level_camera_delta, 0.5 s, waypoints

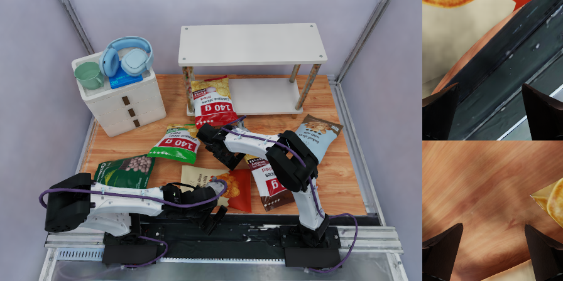R 34 927 470, 19 88 43, 76 14 -64, 83. L -32 908 218, 45 88 18, 70 -22 -68, 83. Camera 953, -2 86 51, 100 2 0

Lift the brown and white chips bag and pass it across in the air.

R505491470496493494500 L460507533497487494501
